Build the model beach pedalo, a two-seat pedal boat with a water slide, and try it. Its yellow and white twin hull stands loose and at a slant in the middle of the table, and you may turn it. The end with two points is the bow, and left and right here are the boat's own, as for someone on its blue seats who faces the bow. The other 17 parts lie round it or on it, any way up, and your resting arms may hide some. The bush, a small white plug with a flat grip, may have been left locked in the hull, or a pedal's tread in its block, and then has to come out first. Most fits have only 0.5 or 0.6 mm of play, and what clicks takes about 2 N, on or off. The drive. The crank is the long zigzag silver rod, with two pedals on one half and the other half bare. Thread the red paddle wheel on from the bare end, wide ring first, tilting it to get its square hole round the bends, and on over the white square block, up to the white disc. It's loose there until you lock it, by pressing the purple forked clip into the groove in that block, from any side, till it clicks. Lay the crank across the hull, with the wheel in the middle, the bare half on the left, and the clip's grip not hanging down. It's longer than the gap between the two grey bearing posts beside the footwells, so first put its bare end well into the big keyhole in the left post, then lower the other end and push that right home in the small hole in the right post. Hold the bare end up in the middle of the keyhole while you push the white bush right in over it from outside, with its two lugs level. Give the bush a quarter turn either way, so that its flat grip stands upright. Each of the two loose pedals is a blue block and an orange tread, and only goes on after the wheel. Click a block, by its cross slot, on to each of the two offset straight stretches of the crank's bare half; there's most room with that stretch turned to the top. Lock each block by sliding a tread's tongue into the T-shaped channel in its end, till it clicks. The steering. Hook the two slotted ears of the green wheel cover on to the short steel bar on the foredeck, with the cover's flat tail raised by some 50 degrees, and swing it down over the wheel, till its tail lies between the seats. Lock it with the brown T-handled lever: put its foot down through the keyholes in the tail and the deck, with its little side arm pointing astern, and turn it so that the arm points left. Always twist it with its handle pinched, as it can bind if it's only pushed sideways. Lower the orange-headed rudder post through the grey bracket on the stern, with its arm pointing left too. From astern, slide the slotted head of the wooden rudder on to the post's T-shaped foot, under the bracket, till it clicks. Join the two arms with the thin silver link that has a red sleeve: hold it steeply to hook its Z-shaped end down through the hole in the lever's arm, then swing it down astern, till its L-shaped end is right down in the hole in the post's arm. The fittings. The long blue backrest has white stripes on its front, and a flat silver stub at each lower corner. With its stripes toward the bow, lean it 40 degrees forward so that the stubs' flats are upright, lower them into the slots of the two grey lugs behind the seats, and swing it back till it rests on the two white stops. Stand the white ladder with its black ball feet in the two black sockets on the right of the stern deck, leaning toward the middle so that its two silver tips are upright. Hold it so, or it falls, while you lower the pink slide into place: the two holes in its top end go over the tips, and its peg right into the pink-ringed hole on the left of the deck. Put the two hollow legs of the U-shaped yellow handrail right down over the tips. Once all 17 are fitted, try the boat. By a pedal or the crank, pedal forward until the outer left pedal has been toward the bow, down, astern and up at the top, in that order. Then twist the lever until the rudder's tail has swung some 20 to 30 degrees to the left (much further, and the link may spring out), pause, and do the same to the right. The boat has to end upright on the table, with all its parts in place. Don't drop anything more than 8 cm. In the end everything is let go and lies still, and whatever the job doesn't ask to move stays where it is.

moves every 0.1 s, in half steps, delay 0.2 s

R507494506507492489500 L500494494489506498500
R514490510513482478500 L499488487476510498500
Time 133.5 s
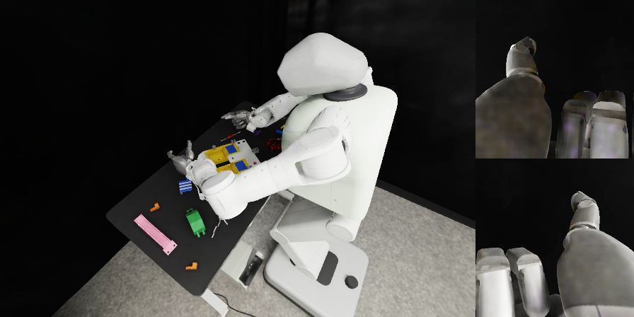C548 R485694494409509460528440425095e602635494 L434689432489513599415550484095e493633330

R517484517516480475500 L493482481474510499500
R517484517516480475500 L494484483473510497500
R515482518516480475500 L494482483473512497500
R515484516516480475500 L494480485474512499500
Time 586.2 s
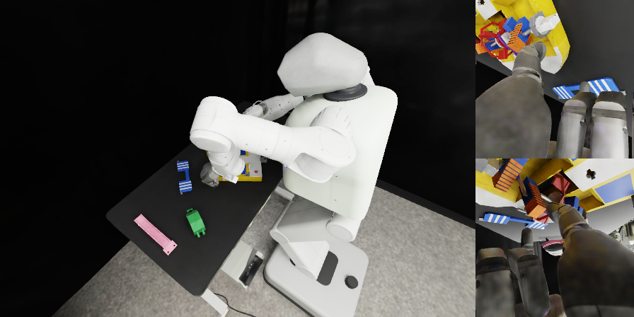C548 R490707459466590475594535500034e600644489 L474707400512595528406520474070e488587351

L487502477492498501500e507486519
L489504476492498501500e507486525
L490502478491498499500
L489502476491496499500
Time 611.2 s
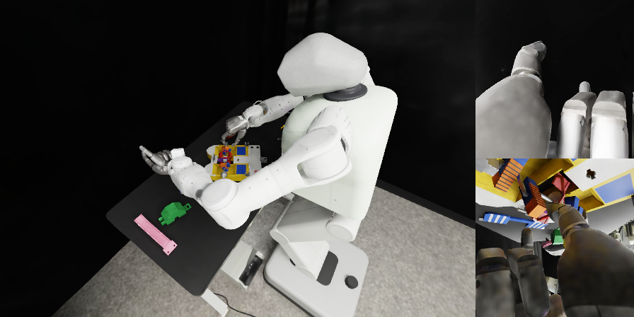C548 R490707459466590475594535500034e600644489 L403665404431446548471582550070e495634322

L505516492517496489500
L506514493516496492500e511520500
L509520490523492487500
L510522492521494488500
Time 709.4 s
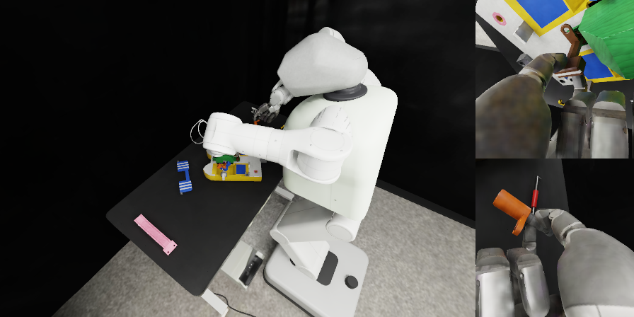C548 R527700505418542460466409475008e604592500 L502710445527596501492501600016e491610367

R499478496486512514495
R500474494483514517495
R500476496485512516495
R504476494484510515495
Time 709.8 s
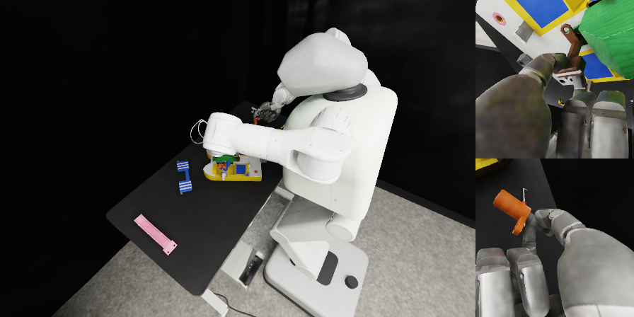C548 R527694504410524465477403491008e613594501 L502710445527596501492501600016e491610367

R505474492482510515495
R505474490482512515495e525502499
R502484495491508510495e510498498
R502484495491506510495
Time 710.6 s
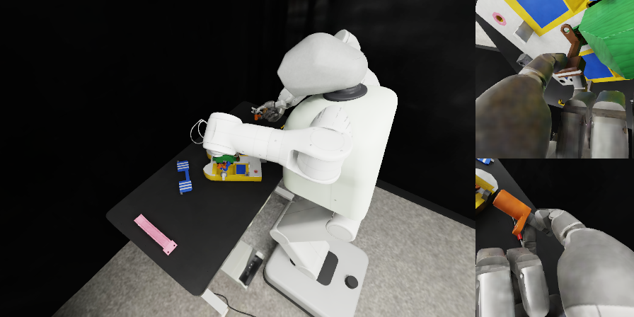C548 R529685500403500474497401514008e623596501 L502710445527596501492501600016e491610367

R503478486485508512495
R505476485483508513495
R505480490487508511495
R502482489487508511495
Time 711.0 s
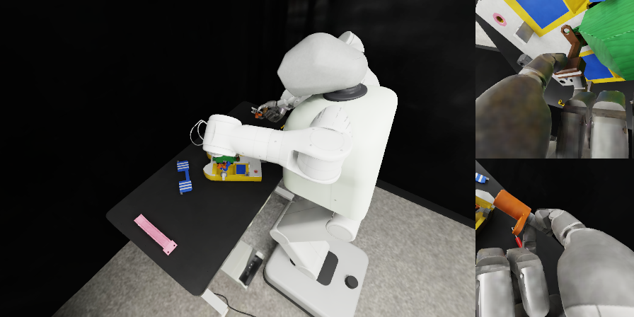C548 R530681497403489479506403523008e628598500 L502711445527596501492502600016e491611366

R501478487485508512495
R503478484485508512495
R501480487487506511495
R499482487485506510495
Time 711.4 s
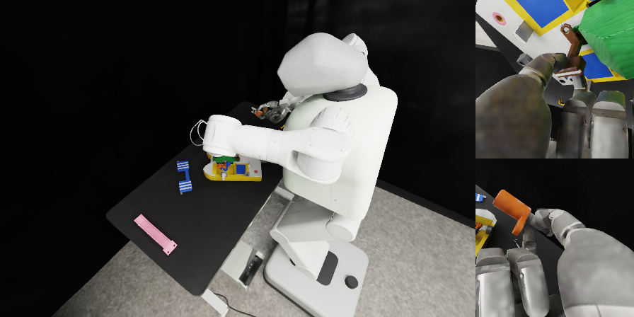C548 R530677494403479486516407532008e633600500 L502710445527596501492501600016e491611366

R499478485483508511495
R498478484482510513495
R498486490488506509495
R498488490486506509495
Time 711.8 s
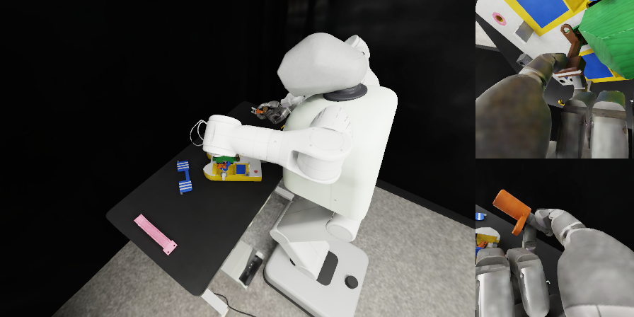C548 R530672491405469495526413542008e635602499 L502710445527596501492501600016e491611366

R495480487480510514495
R494484485481510512495
R491484486477512513495
R486482486471516515495
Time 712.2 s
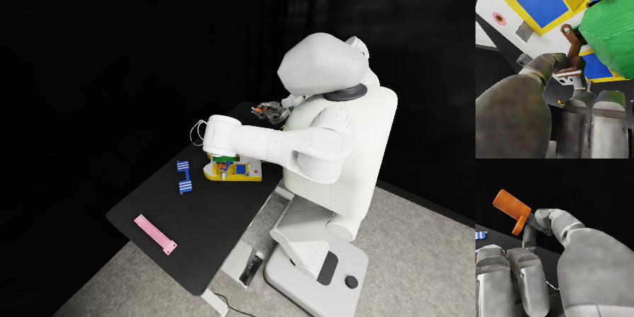C548 R529669488408462505535421550008e633603500 L502710445527596501492501600016e491611366

R484490487471518513495
R483496489471518513495
R488502492479512508495 L498488501500500500521
R493506494488506502495 L496476501500500500521
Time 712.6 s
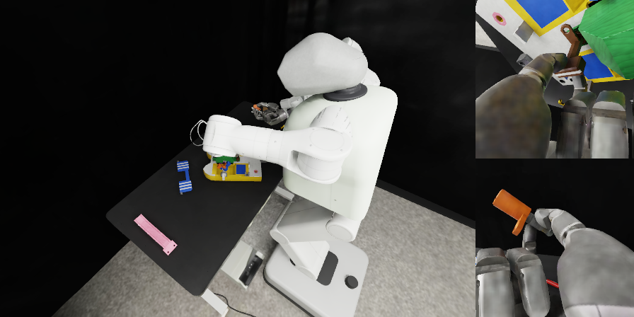C548 R526666487415454526551438560008e628605501 L502710445527596501492501600016e491610366

R495502498491504504495 L494470502500500500511
R497502497491504504495 L496472501
R497504497492504501495 L496470501
R495502498492506501495 L496470501
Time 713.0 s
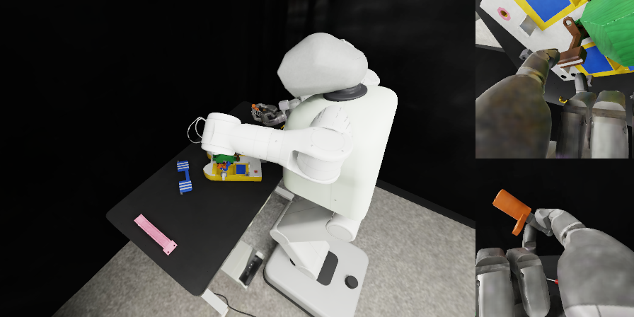C548 R525666486417455532555444562008e624606502 L502705446527596500492502600034e490607365

R495502498491506504495 L494470502
R495502498493504503495 L496476501501500502500
R495504498494504500495 L500476504
R495504498492504501495 L500474506501502502500
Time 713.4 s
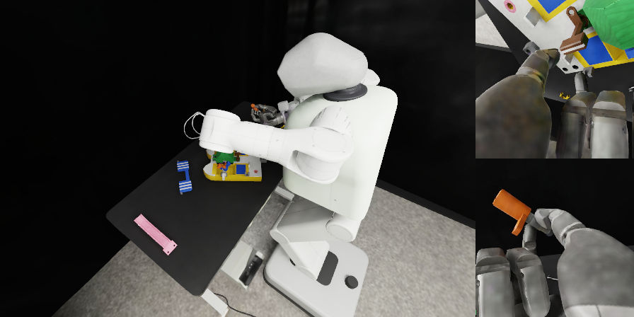C548 R524667485419455538558449563008e621607502 L501699446526597501492501600034e490603363

R496506495491504504495 L499472509
R496506495493506503495 L500472506503502501500e496488491
R496506495492506501495 L502472506503502503500e498488488
R495506498490504502495 L500472506
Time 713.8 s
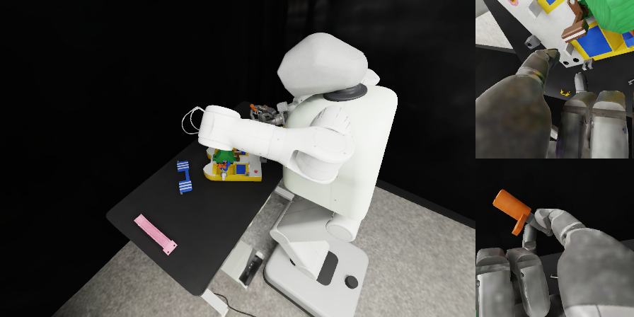C548 R523667485421456543561453564008e619609502 L501695447525597501494501600034e489600363

R495506498490504502495 L501470508
R497504497494504500495 L500476506501502502500
R496506495494504500495 L500476506
R497508497492506501495 L501474508501502504500
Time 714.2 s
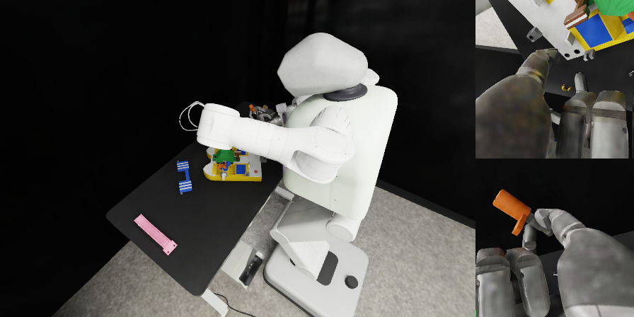C548 R522669484423459549564457564008e617611502 L501688449523597502495499600034e489596361

R496508495490506502495e502520499 L502472510
R496508495490504502495e506522498 L502472510501502504500
R499512496491504499495 L504472511
R496510495492506501495 L504472511501502504500
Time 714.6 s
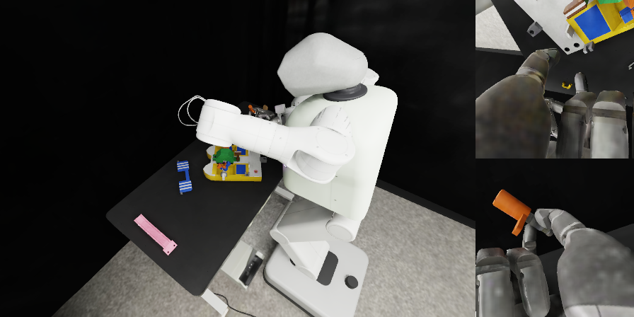C548 R521670483426461554567463564008e616613502 L502683450521598502496499600034e490593361

R496508495492506501495 L502474510503502503500
R497508497492504501495 L501478508
R498508494492504501495e506518498 L502478510501504504500
R496510491491504499495e505522496 L504476516501504504500
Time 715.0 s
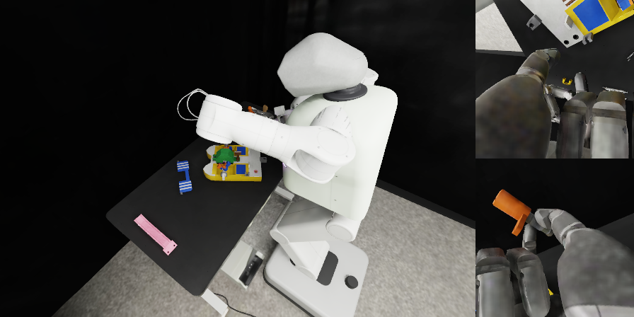C548 R520672483428464559569466564008e615615501 L502678452520598503497497600034e490590361

R498514490491504499495 L505476518502504506500
R498512490491504499495 L506476515502504506500
R498512488491504499495 L504476516502504506500
R496512489489504500495 L504478516504504505500
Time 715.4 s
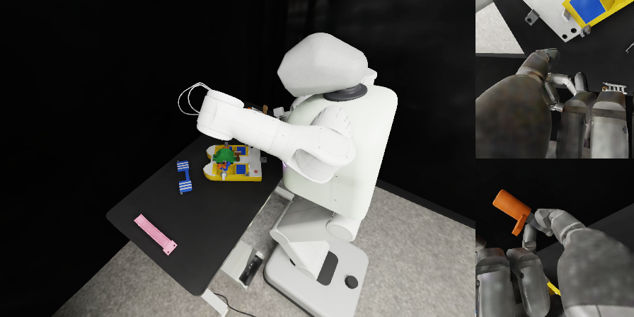C548 R520674481430467563571470564008e615619501 L503673455516599504500496600034e491588362

R496512491489504500495e502522495 L505476518504504505500
R497508493492504501495e509522495 L504480516
R500514489493504498495 L505484518502504506500
R499514485491502499495 L506484521503504507500
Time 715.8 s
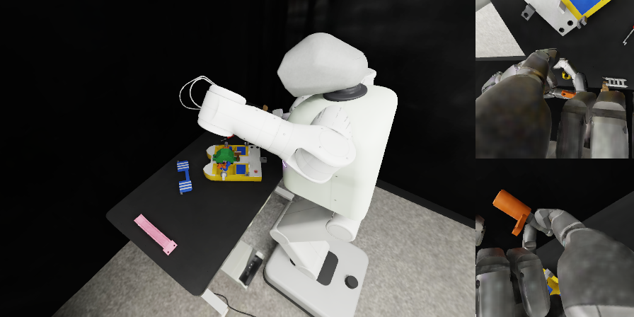C548 R519676479432472567573475563008e613622500 L504669458513599506503494600034e492585364

R497514486489504500495 L507484523503506507500
R497512486489504500495 L507484523503506507500
R497512486491504499495e503524492 L507484523505506507500
R497512486491504499495e507526491 L507484523505504507500
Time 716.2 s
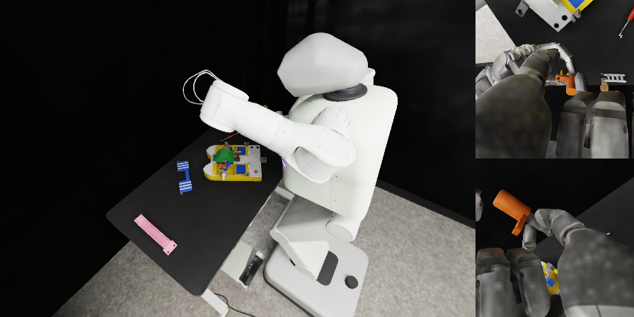C548 R518679476434477571575479563008e613626499 L505665463508599507507492599034e494584367

R499516485490502497495 L507486523505504507500
R498512490491502499495 L505488518502504506500
R500506496 L502502512
R499502498 L504514509501502504500e498518507
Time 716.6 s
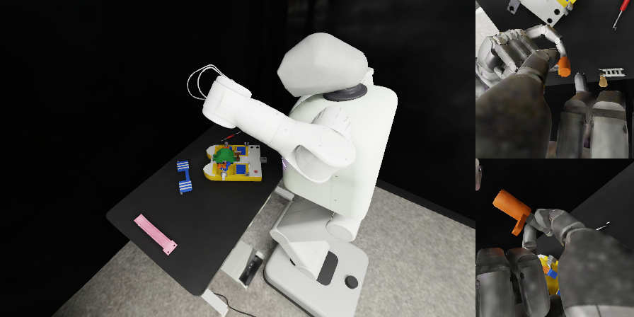C548 R518681474435482574576483562008e613629498 L506662468503599510510490599034e495583370

L504516509e496520506
Re516512496 L504514509501502502500
Re519514495 L503512507
R504504500 L503512507503502501500
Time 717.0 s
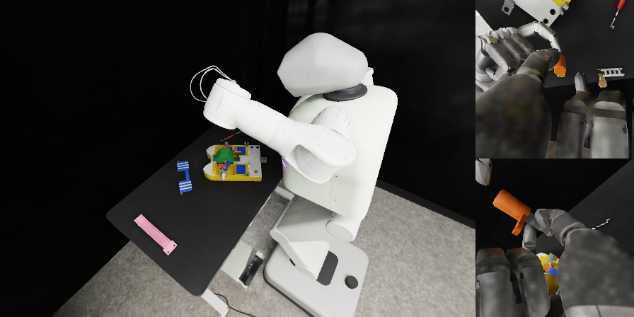C548 R517681474436482574576484562008e613630498 L507665470501599511512489599034e495585371

L503510507
L502510506501502502500
L502508506
L502508506
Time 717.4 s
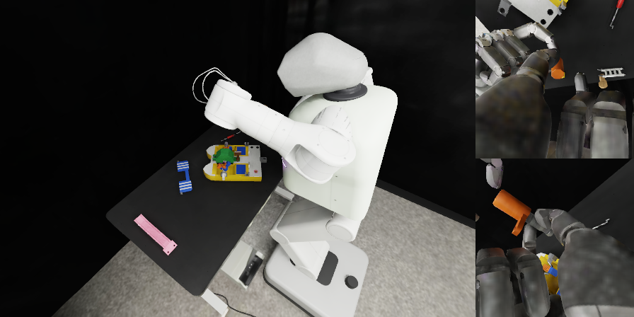C548 R518681474436483575577483562008e614631497 L507667471500599512513488598034e496587373

Re515512494 L501506504501502502500e496514500
Re517514494 L501506504e495516498
R502504499 L501506504
L501506504
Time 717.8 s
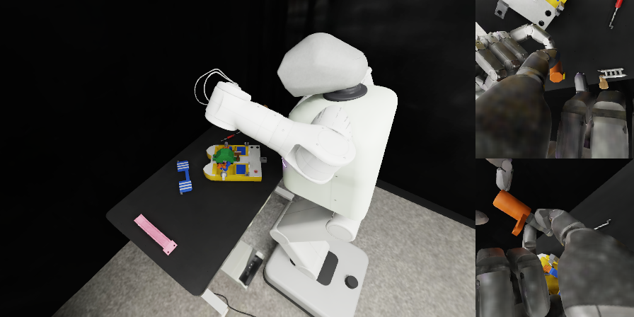C548 R518681474436483575576483562008e616632497 L507669472499599512514488598034e496589373

L501506504501502502500
L500506504
L501506504
L501506504
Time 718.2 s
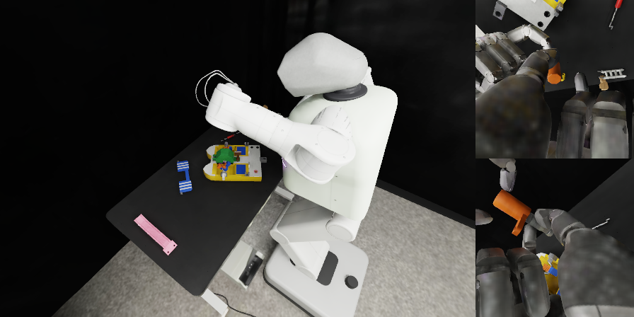C548 R518681473436483575576483562008e616633497 L507670473499599512515488598034e496590374

Re513510495 L501506504503500501500
Re515510494 L501506504e495514498
R503504501 L501506504e495516498
hold
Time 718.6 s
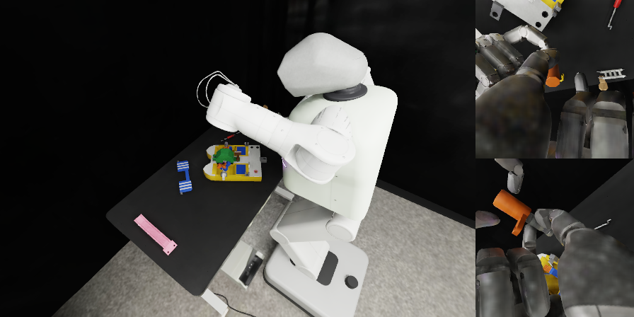C548 R518681473435483575576483562008e618634496 L508671474498599513515487598035e496591375

hold
hold
hold
hold
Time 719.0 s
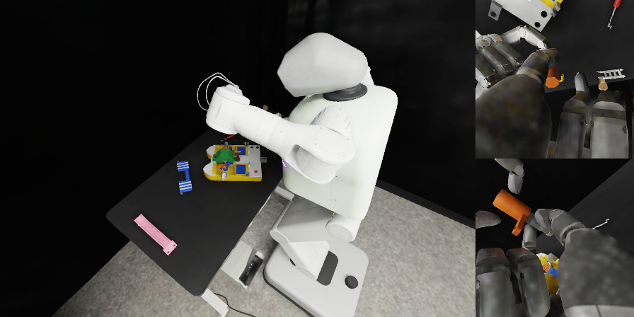C548 R518681474436483575576483562008e618634496 L508672474498599513515487598035e495593374

hold
hold
L506500498501502502491
L512500498501502502491
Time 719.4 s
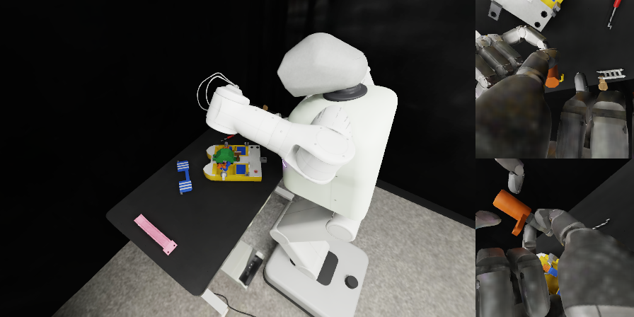C548 R518681474436483574576483562008e618634496 L508672474498599513515487598035e495593374

L512500498
L510500498
L508500499498502501500
L508500499
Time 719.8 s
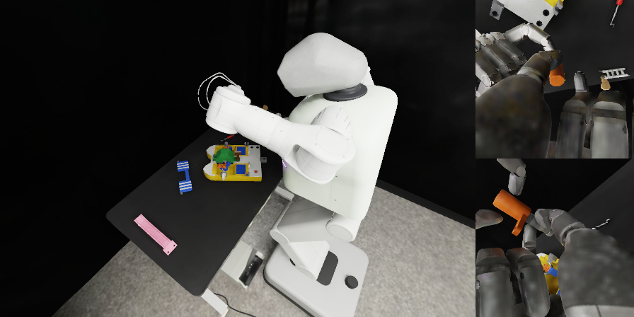C548 R518681474436483574576483562008e618635496 L510672473497599513516487598028e495592374

L508500499e496510495
L506500500e493512494
L506502498
L506500498
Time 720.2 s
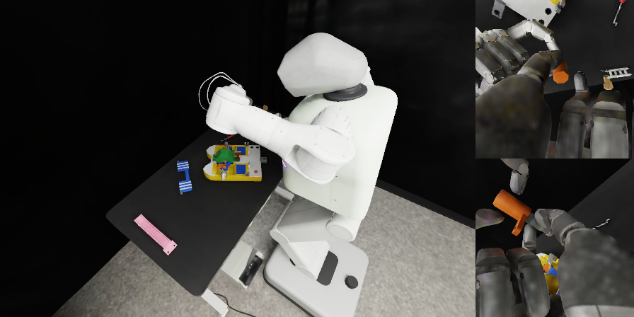C548 R518681474436483574576483562008e618635496 L512672473497599513517488598028e495593374

L506500498
L504500500
L506500500
L506500500
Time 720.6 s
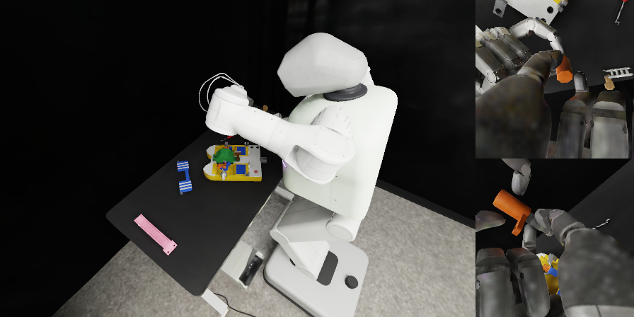C548 R518681474436483574576483562008e618635496 L513672473497599513517488598028e495593374

L506500498
L506500498
L506500500e496510495
L504500500e496512495
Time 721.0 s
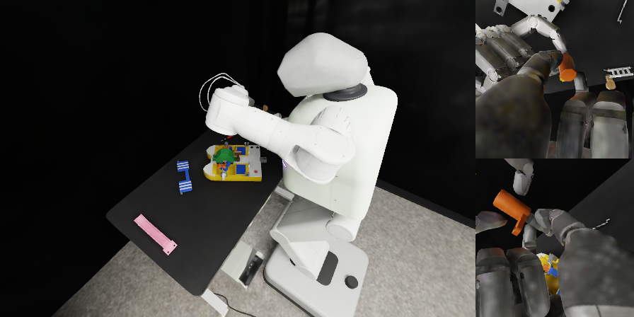C548 R518681474436483574576483562008e618635496 L514672472497599513517488598028e495593374

hold
hold
hold
hold
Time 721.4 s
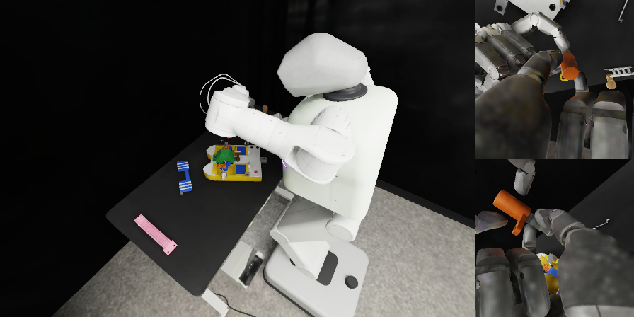C548 R518681474436483574576483562008e618635496 L515672472497599513517488598028e494594373

L500500500500500500473
L500500500500502500473
L500500500500502500488
L500500500500500500488
L500500500500500500488
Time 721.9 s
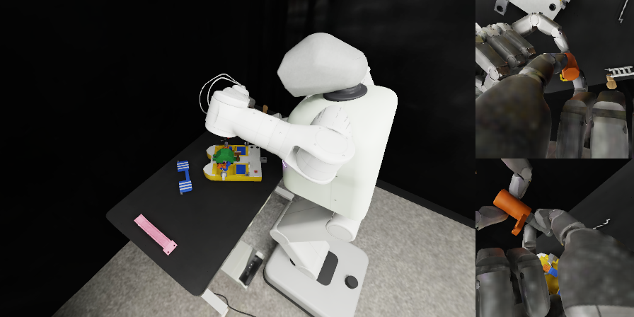C548 R518681474435483574576483562008e618634496 L515672472497599513517488598016e494595373

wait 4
R500500500500500500520
R500500500500500500520
R500500500500500500513
hold
hold
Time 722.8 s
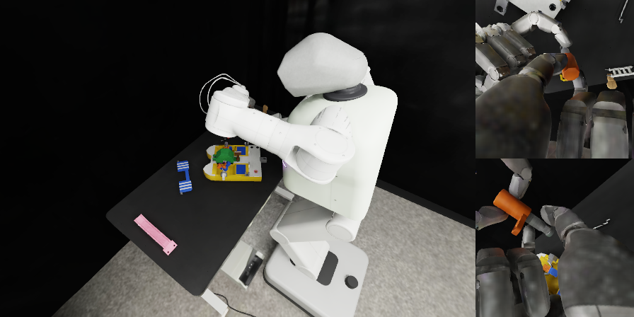C548 R518681474435483574576483562021e618635496 L515672472497599513518488598016e494595373

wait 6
R504502494
R507502491
R509500490
R507500491
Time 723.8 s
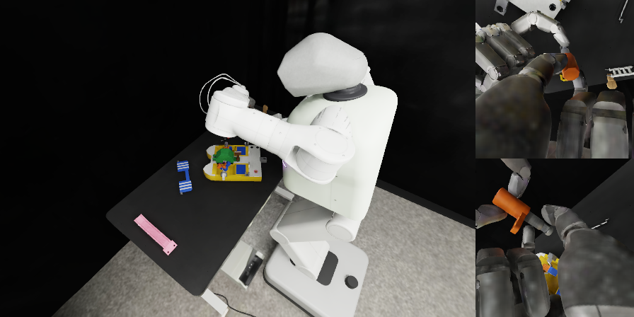C548 R519682473436483575576483562022e618635496 L515672472497599513518488598016e494595373

R505502492
R505502492
R506500493e513510495
R504500494e513510495
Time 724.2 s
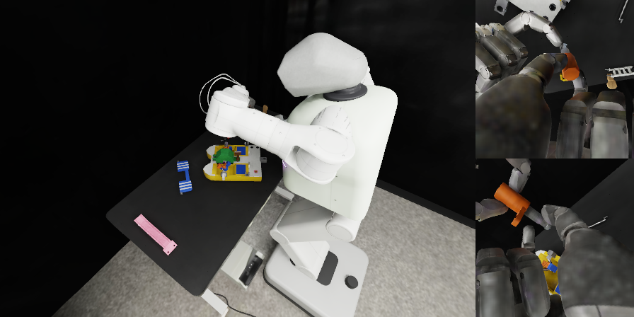C548 R520682471436483575576483562022e619635495 L515672472497599513518488598016e494595373

R506504493
R504500494
R504500494
R504500494
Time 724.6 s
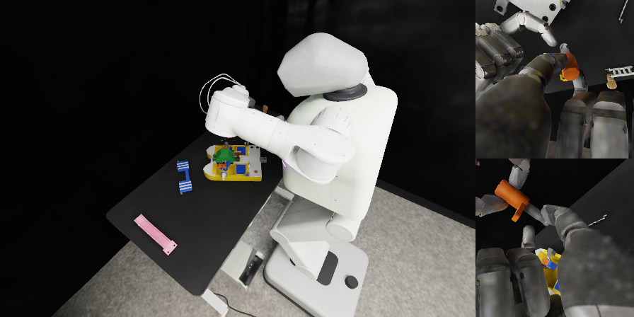C548 R521682470436483575576483562022e620637495 L515672472497599513518488598016e494595373

R504500494
R504500494e512510493
R504500494e512510493
R507502495
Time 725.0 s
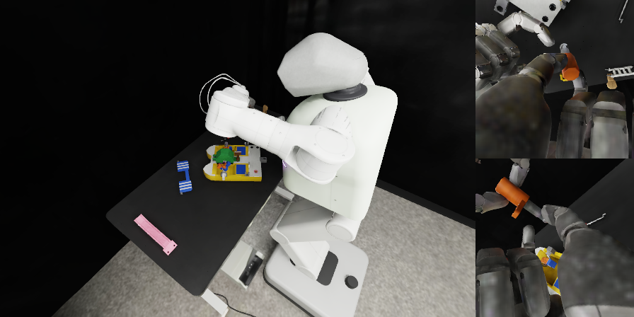C548 R522682469436483574576484562022e621637494 L515672472497599513518488598016e494595373

R504500494
R503500497
hold
hold
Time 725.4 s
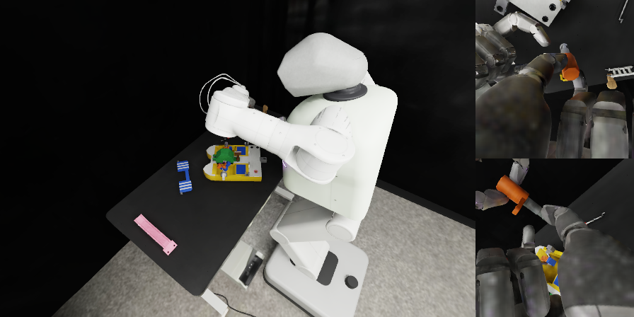C548 R523683468436483575576483562022e622638494 L515672472497599513518488598016e494595373

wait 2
R506508498509486495540
R511518496515472490540
R513520499517468487540
R513520499517470487535
